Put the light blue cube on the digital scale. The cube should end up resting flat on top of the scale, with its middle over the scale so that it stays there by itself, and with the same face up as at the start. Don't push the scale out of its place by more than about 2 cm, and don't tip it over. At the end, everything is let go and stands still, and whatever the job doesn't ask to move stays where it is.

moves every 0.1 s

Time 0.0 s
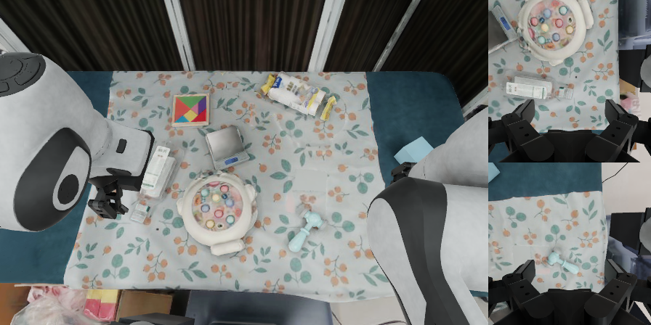C566 R566644284500600499490499400085e552559167 L442644300499600499486499401085e428560183

R509504510500498500500
R518509519500495500500
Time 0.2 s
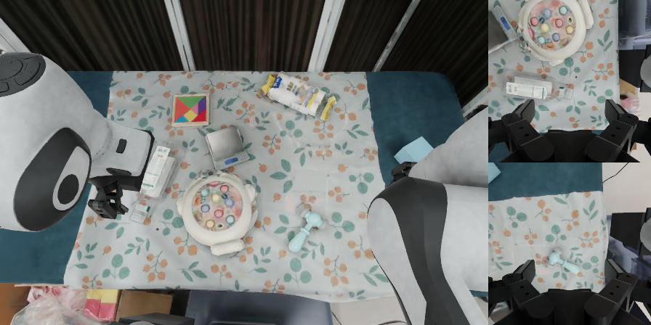C566 R566644285500600500491500400085e552559167 L442644300499600499486499401085e428560183

R527514529500493500500
R534518535499491500500
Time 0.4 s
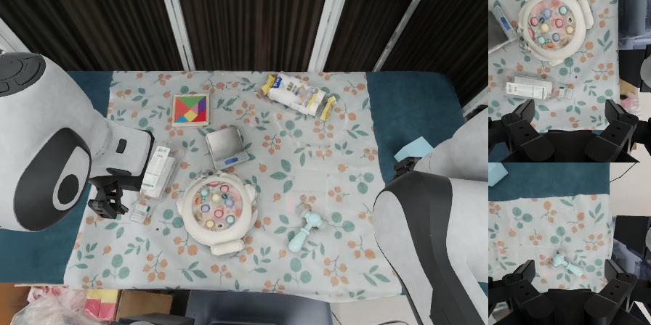C566 R569645288500600502494502400085e553558170 L442644300499600499486499401085e428560183

R536520537498491500500
R536522539497490500500
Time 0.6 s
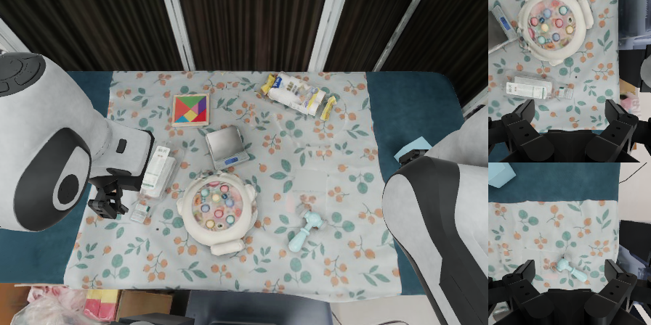C566 R574648293500600502498502400085e554555177 L442644300499600499486499401085e428560183

R536522539497490499500
R536522539497490499500
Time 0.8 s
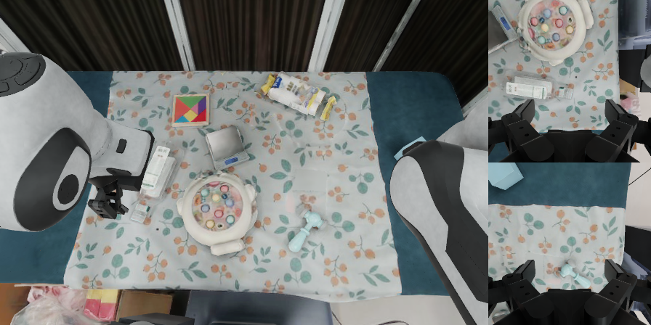C566 R579650298499600502502502400085e556553184 L442644300499600499486499401085e428560183

R536522539497490499500
R536522540498489499500
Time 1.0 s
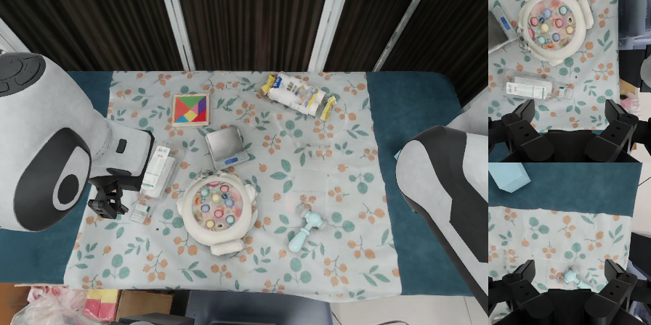C566 R583653303499600501507501400085e557552191 L442644300499600499486499401085e428560183

R536522539498489499500
R537523539498490499500
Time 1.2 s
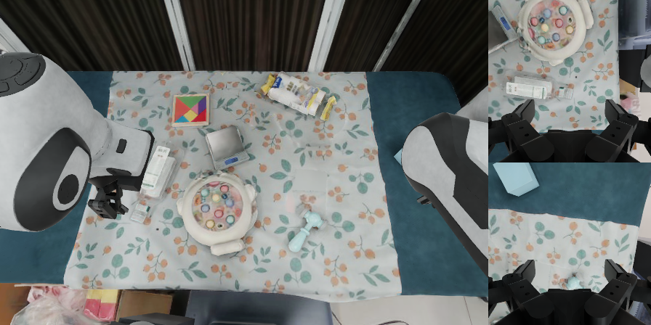C566 R588656308499600501512501401085e559551198 L442644300499600499486499401085e428560183

R537524539498490499500
R536525539498490499500
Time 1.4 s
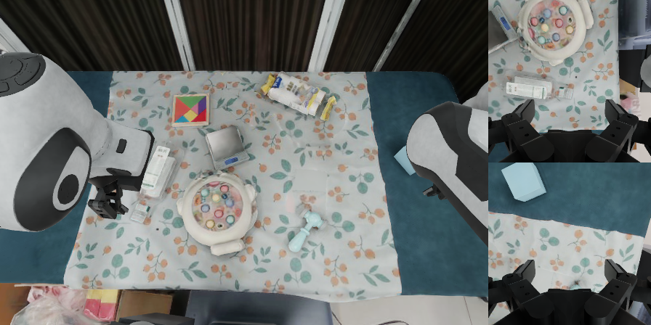C566 R593658313500600501516501401085e560551205 L442644300499600499486499401085e428560183

R535526539498490500500
R534527539499490500500
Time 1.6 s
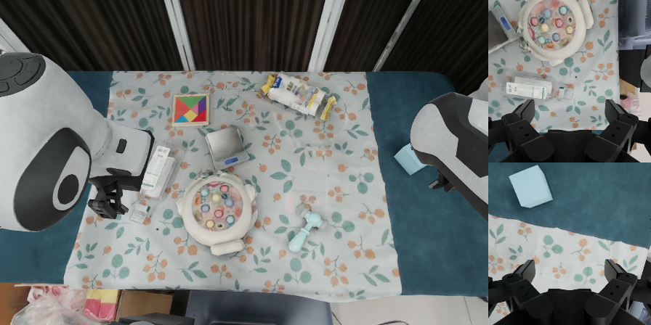C566 R598661318501600501521500402085e562552212 L442644300499600499486499401085e428560183

R532527539499490501500
R532528539499490501500
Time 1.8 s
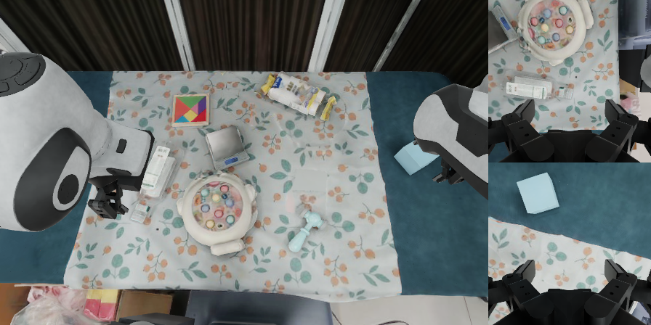C566 R602664322501600501525500403085e563553219 L442644300499600499486499401085e428560183

R532529539499490501500
R532530539499490501500
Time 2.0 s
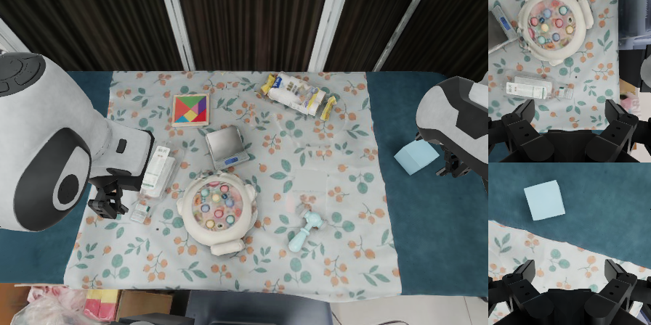C566 R606668327500600500530500405085e565555226 L442644300499600499486499401085e428560183

R532533538499490501500
R532534538499490501500
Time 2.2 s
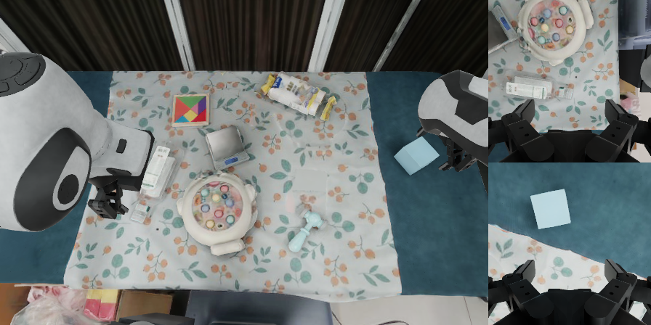C566 R610672331500600500534500406085e566557232 L442644300499600499486499401085e428560183

R531535537500491500500
R529538535500491500500
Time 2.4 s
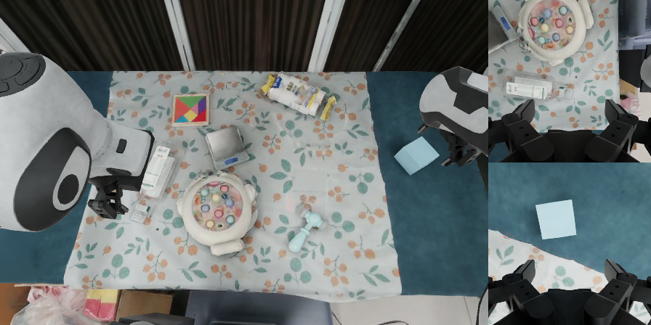C566 R615676336501600500538500408085e568560239 L442644300499600499486499401085e428560183

R526539532500491501500
R522537529500491501500
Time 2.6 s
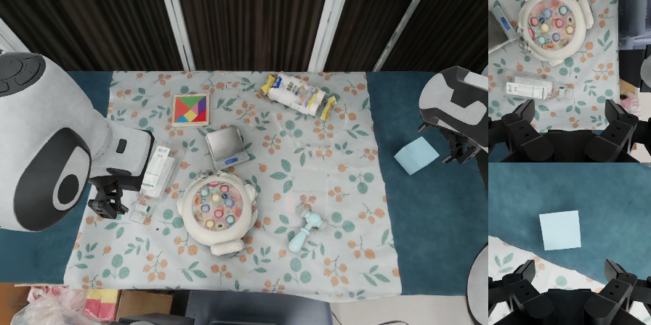C566 R618681339501600500542500409085e570564244 L442644300499600499486499401085e428560183

R518532525500492501500
R513528520500494501500
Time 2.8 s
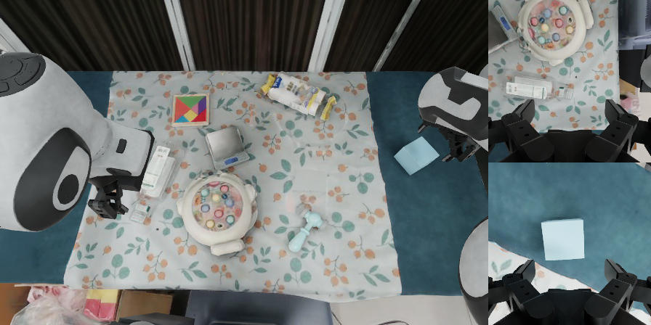C566 R621685342501600500545499411085e572567248 L442644300499600499486499401085e428560183

R508524516500495501500
R505521513501496501500
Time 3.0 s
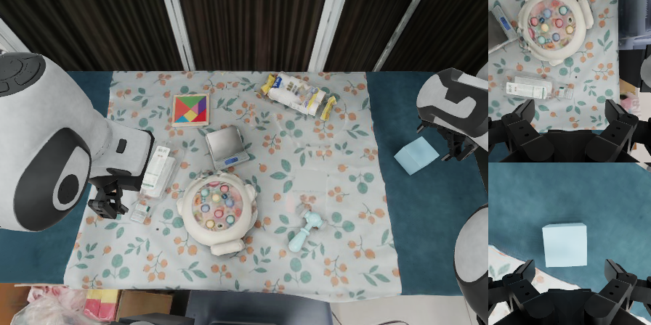C566 R622688343501600499547499412085e572569251 L442644300499600499486499401085e428560183

R504519511501496501500
R503517509501497501500
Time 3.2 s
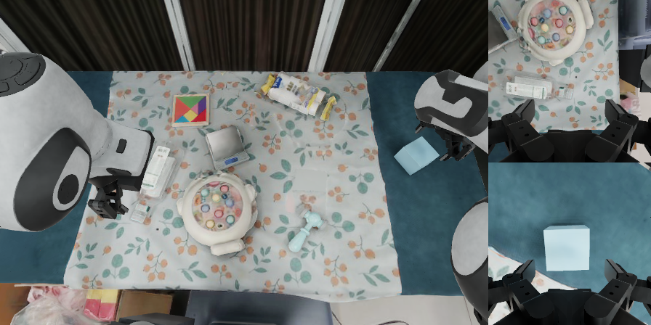C566 R622690344501600499548499412085e573570252 L442644300499600499486499401085e428560183

R503516508501497502500
R503515508501498502500
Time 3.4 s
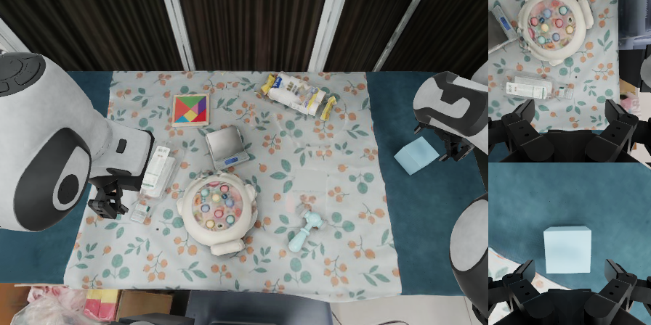C566 R622692345501600499549499413085e573570253 L442644300499600499486499401085e428560183

R504515508501498501500
R503513507
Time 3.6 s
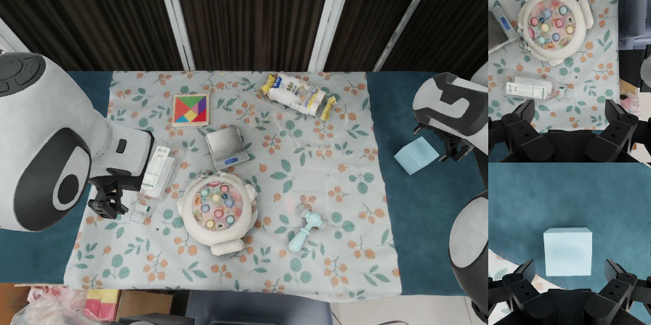C566 R623693345501600500549499413085e574571254 L442644300499600499486499401085e428560183

R502511506
R501508506
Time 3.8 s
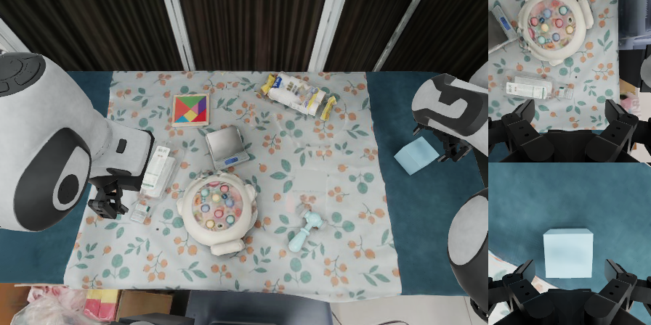C566 R623694345501600500549499413085e574572254 L442644300499600499486499401085e428560183

R501507505
R501506505
